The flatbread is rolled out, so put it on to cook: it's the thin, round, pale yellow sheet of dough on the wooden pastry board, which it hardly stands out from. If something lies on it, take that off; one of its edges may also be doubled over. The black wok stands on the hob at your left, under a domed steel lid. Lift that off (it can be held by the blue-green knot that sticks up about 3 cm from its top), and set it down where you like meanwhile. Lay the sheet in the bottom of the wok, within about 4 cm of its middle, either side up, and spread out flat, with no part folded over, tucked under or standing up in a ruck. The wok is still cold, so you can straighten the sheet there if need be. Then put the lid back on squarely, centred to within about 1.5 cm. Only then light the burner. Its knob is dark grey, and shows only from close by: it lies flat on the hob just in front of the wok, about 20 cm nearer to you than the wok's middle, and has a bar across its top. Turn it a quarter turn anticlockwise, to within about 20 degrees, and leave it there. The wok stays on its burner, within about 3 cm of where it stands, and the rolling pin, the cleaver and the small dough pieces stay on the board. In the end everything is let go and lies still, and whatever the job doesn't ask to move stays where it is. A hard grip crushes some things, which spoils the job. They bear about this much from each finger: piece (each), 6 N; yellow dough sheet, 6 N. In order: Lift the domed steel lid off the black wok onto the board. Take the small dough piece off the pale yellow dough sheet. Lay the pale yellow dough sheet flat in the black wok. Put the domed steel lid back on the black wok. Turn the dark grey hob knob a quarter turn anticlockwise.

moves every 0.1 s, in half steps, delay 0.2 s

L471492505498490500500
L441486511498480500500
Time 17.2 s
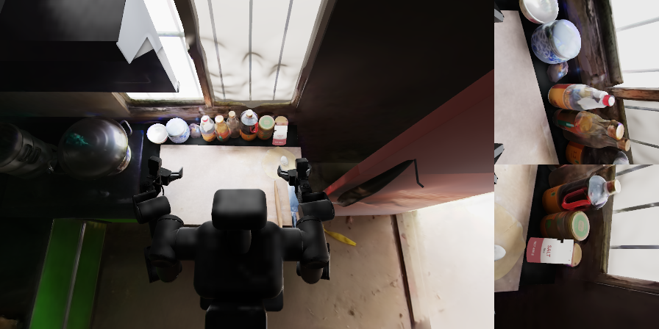C573 R552788342488558580599501514107e565783228 L414791342524560576595500470107e420782228

L430478516500476500500
L430480514498476500491
L428478515498476500491
L430478516500478502493
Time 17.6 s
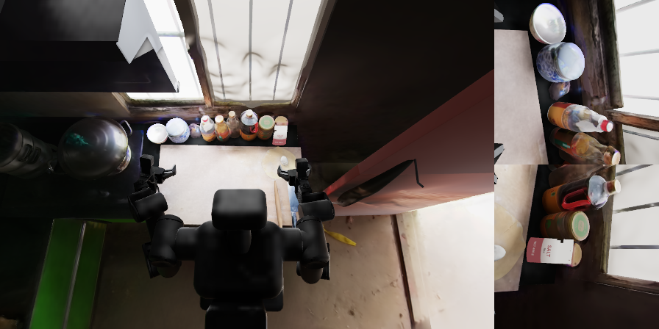C573 R552788342488558580599501514107e565783228 L404789343514561578599498483106e418783234

L432478516500478502493
L428480513498476500495
L430478514500476500500
L430476516500476500494
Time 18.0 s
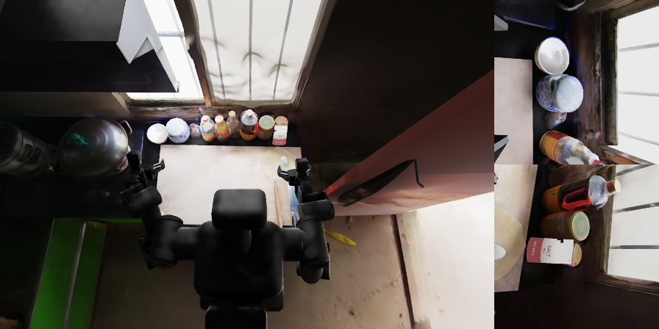C573 R552788342488558580599501514107e565783228 L390786346501563578600498500095e415784242

L430478516498476500495
L446484521496478496500
L442482523498476496494e518496590
L439480524500476496495
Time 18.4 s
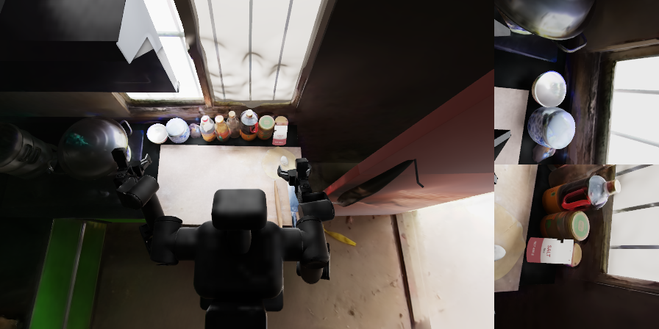C573 R552788342488558580599501514107e565783228 L375782347487564576598500517089e415784254

L438482518500478498500
L436482516498478498494
L430478514498476498495
L434478516500478498500
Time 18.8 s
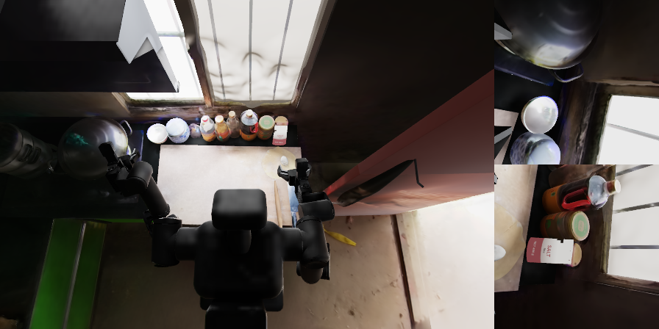C573 R552788342488558580599501514107e565783228 L362779350475566571594499534084e416782269

L432478516500478500494
L428478513498476500495e499468570
L433478512498476498500e505464573
L440480517500478496494
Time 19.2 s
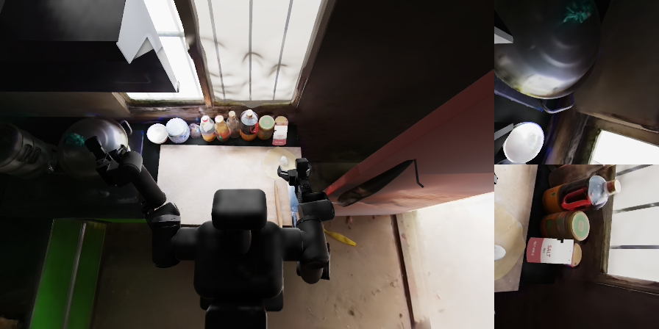C573 R552788342488558580599501514107e565783228 L347776352464567565587500549077e414777281

L438480516500478498494
L440478515500480498500e506454565
L463484511502488498500e517464552
L475490514502490496495
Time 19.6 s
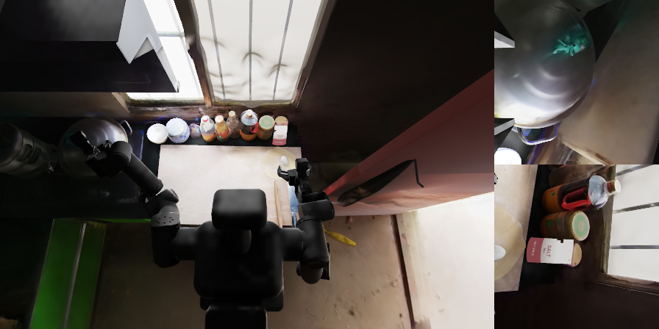C573 R552788342488558580599501514107e565783228 L334772354454569556577501563071e414770294

L471494509500488498495
L471490507500490500500
L475490506500492500500e507472531
L480492504e511472529
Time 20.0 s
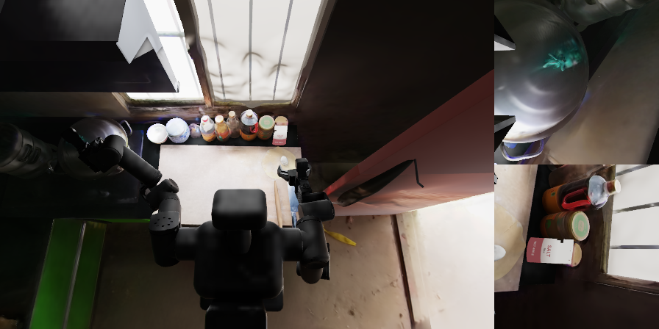C573 R552788342488558580599501514107e565783228 L327771355450569552572500570066e415763302

L489496509502496496500
L489496505
L491496505500496498500
L488496501
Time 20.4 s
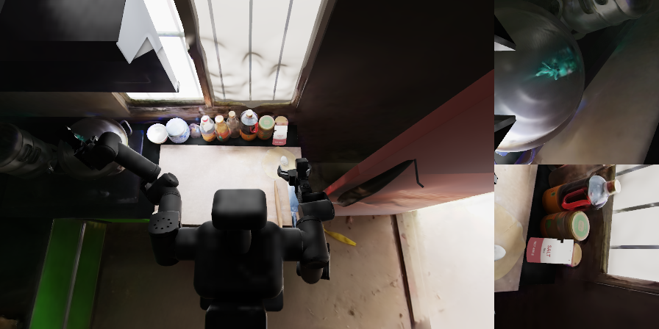C573 R552788342488558580599501514107e565783228 L323769356448569549569500573066e416759306

L490496503502496500500
L488496501e507486513
L496498504
L502502504
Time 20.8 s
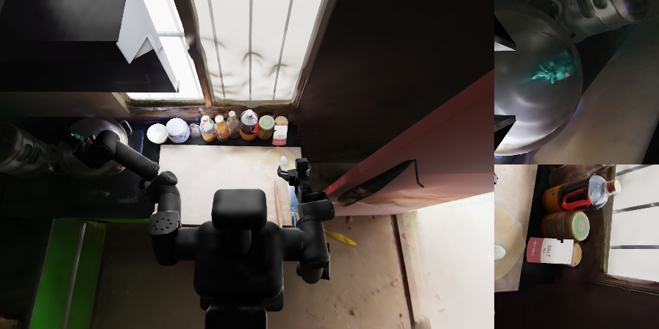C573 R552788342488558580599501514107e565783228 L321769356446569548566500575066e416757308

hold
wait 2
L481518514
L461536527502498502500
L453544528
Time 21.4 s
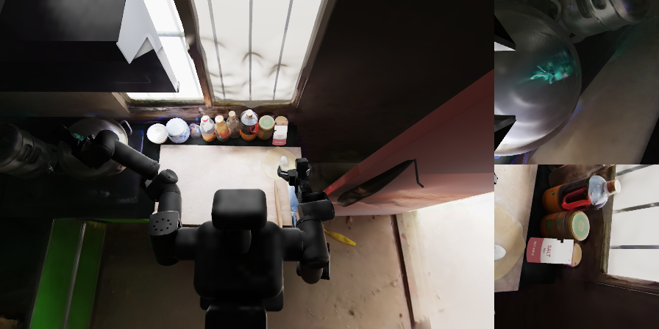C573 R552788342488558580599501514107e565783228 L320769357446569548566500575066e416755309

L455544528504500502500
L453542528
L452544524502498502500e465492491
L451542526e459492488
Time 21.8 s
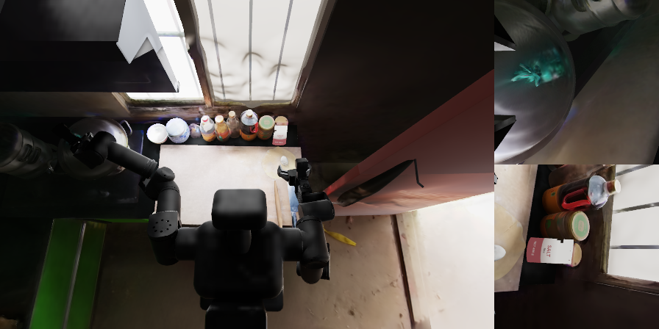C573 R552788342488558580599501514107e565783228 L311778364444567549566500575066e414753310

L454540518502500502500
L462534517
L471526513
L483512506
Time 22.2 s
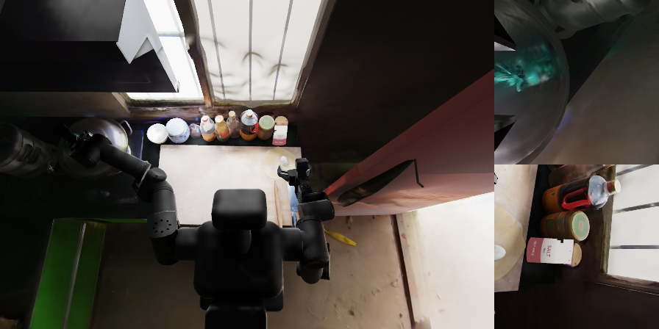C573 R552788342488558580599501514107e565783228 L302787369443565550566500575066e407751308

L486510505
L483512508
L485512507
L487508505
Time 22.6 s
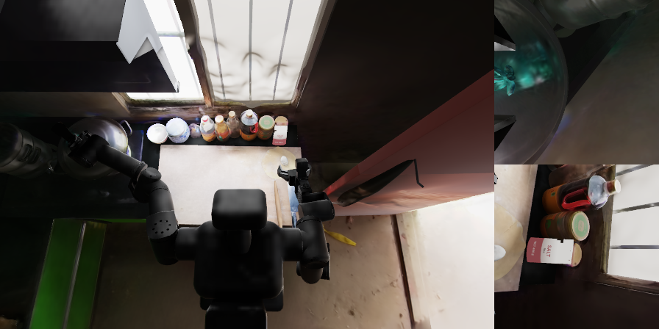C573 R552788342488558580599501514107e565783228 L299790372443565550566500575066e403748308

L487508505
L490506503
L490504501
L490504503
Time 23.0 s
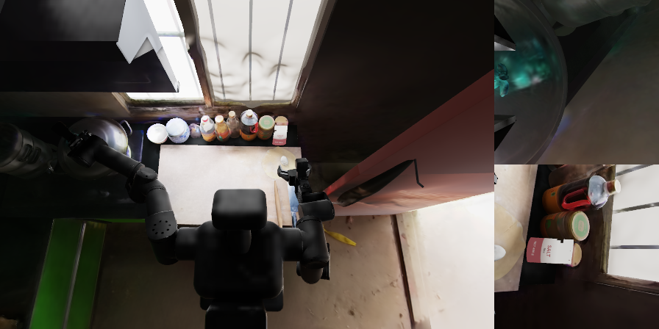C573 R552788342488558580599501514107e565783228 L297793373443565550566500575066e400746307

L490504503
L492502501
L494500499500498502460
L496498498500498502460
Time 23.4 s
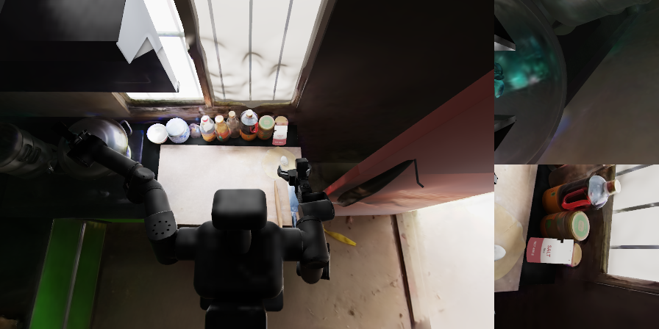C573 R552788342488558580599501514107e565783228 L296794374443565550566500575066e398745306

L500500500502500500460
L500500500502500500465
L500500500500500500465
L500500500500500500465
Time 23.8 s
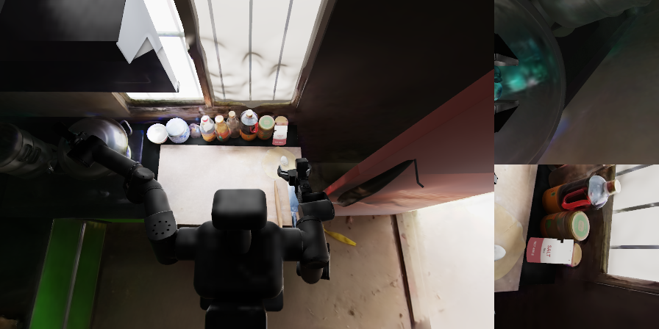C573 R552788342488558580599501514107e565783228 L295794374442565550566501576036e398745306

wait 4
L504472496
L509444493
L525434490502506502490
L543442486502510504490
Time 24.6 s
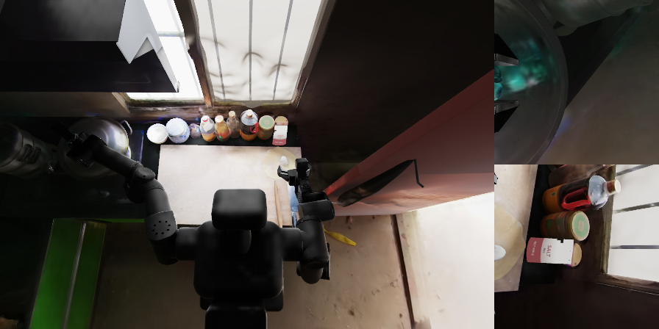C573 R552788342488558580599501514107e565783228 L296792373444566550566500575036e400746307

L550462485500510504490
L556480485500512504490
L562490482498514504490
L568500480498516502490e528564462
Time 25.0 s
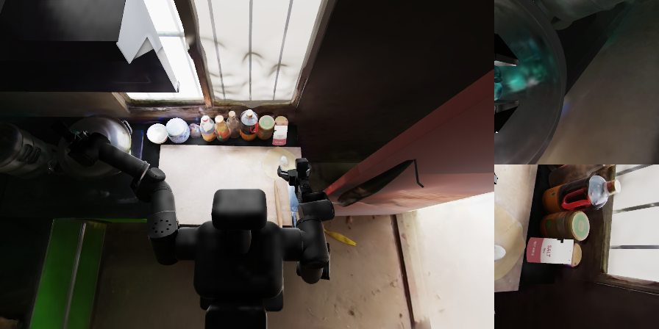C573 R552788342488558580599501514107e565783228 L306783371447565555571498570036e407752308

L541500488498510504490e509546465
L538500483495510506490
L556496483498516502490
L568498482498518504490
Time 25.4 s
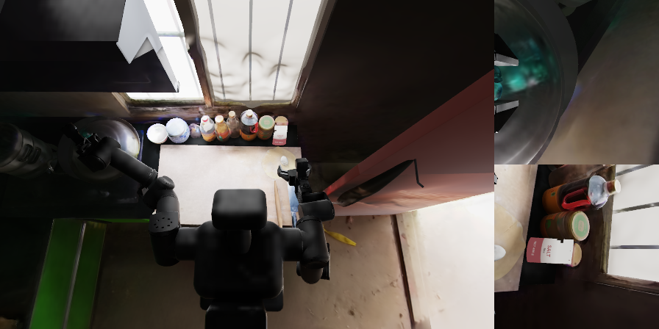C573 R552788342488558580599501514107e565783228 L318783368453566559577499563036e413762302

L542500486498510504490
L543502488498510502490
L556496485500514502490e506536454
L568498484500516504490e509540447
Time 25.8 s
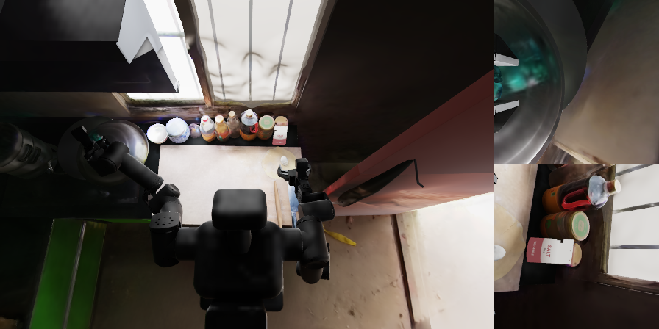C573 R552788342488558580599501514107e565783228 L329784366459566563584499555036e417769296

L540500484497510506490
L542500486498510504490
L560498483498514502490
L570500484498516502490
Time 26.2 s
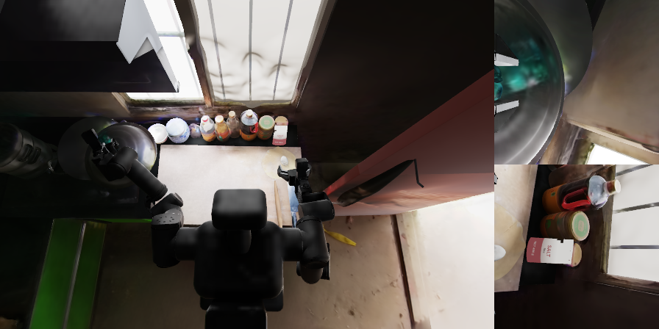C573 R552788342488558580599501514107e565783228 L340784363465566566588500547036e418775288

L543500488500510502490
L543500488500512502490
L558498485500514502490
L568500482498516502490
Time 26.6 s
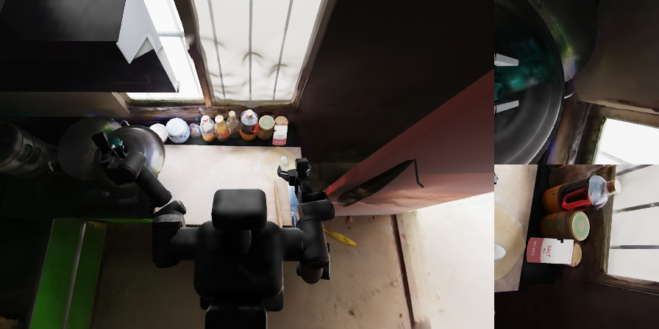C573 R552788342488558580599501514107e565783228 L352784360472567569592499538036e421779281

L545500488498512502490
L543500488500510504490
L558498483500514502490
L572500483498518500490
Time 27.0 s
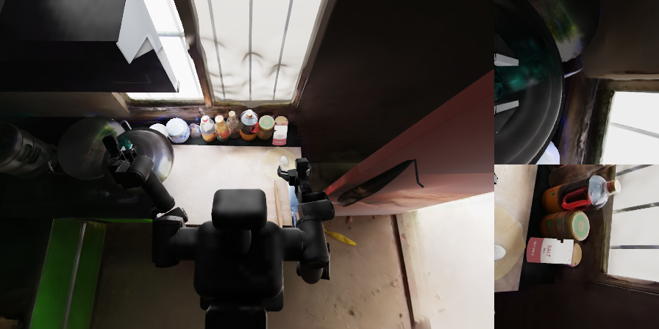C573 R552788342488558580599501514107e565783228 L364785358479567571596500529036e423782274

L543500488498510502490
L543498488500510504490
L558498485500514502490
L572504485500518500490
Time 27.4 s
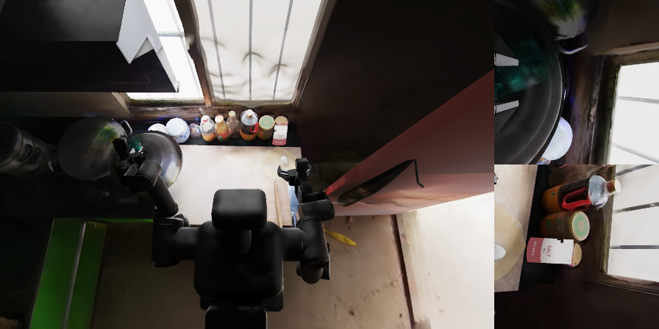C573 R552788342488558580599501514107e565783228 L375785355486568572598500519036e425785268

L543502488500510502490
L543512488500512502490
L555520487500516502490
L568528484498520500490e523508448
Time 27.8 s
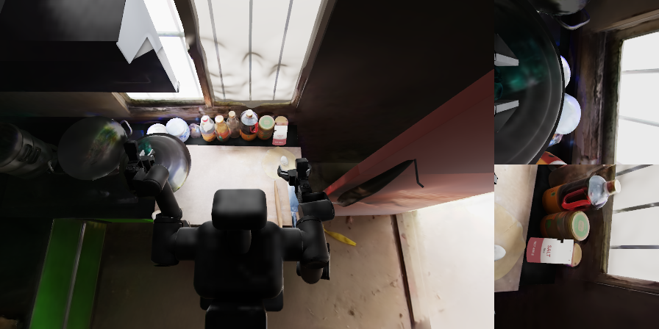C573 R552788342488558580599501514107e565783228 L387786352493568573600500510036e428786262

L541518488500512500490e502504462
L529528489500512502490
L531544491500516502490
L539558488498518500490
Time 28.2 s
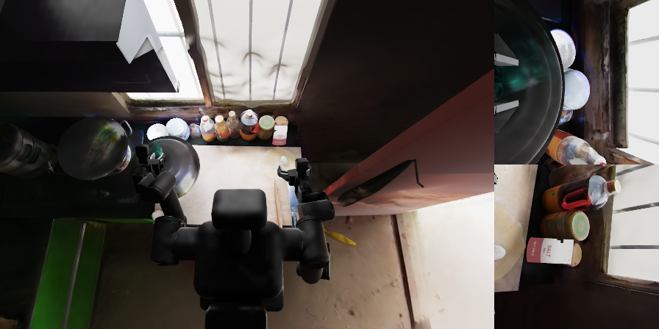C573 R552788342488558580599501514107e565783228 L397791350502568573600500498036e432788254

L519536488498510502490
L515540489498508502490
L523552494500514502490e490494453
L525568488498516502490
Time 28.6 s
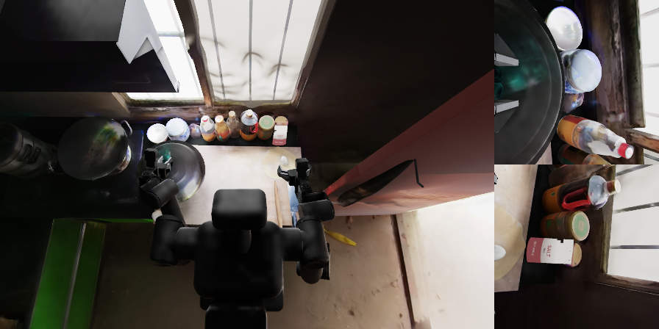C573 R552788342488558580599501514107e565783228 L404801349509568572599499488036e434788245

L507544491498510504490
L511546493498506500490
L514552497500508500490e481492470
L515558491498508500490e477492470
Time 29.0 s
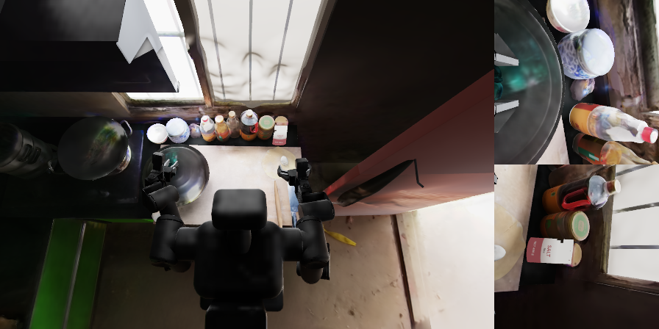C573 R552788342488558580599501514107e565783228 L409812348516569571598500479036e433787237

L509544493498508504490
L506524497
L502518502
L500520504e467492487
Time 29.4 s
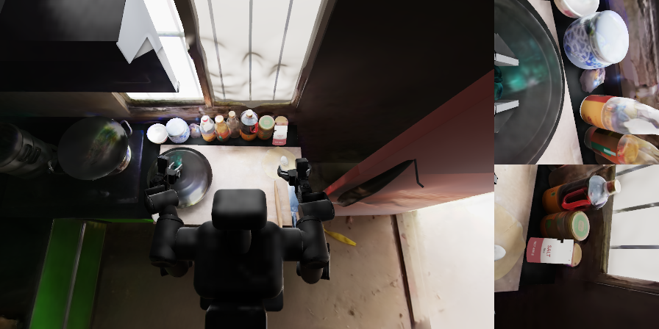C573 R552788342488558580599501514107e565783228 L412822347519570569597499474036e430785233

L502522502e459490484
L496518496
L498512500
L500508502
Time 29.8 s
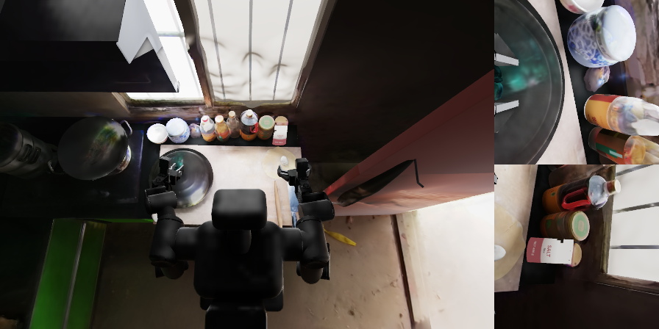C573 R552788342488558580599501514107e565783228 L412826347519569569597499474036e426784231

L500508502e465490491
L502508502e457488488
L494510499
L498508502
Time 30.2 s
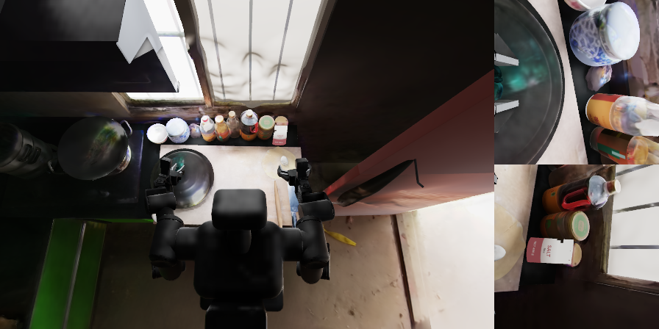C573 R552788342488558580599501514107e565783228 L413828347520569570597498474036e424784230

L500502502502500502525
L500500502500500500525e482494496
L500502500500500500521e482494496
L494502499500502504506
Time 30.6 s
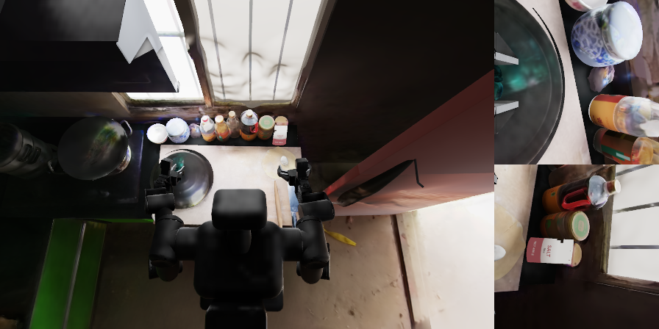C573 R552788342488558580599501514107e565783228 L412829348520569570597499474046e421783229

L500502498
L500500500
hold
hold
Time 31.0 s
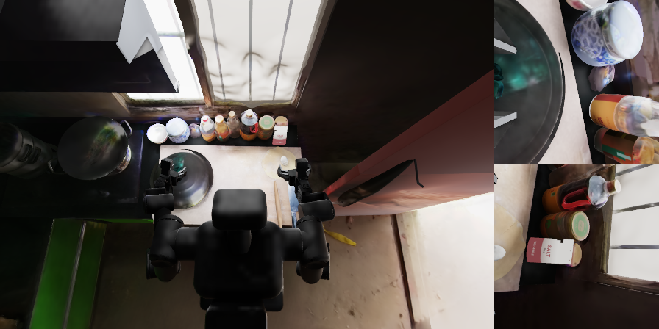C573 R552788342488558580599501514107e565783228 L412830347519569569596500473059e419782229

hold
hold
hold
L497458486
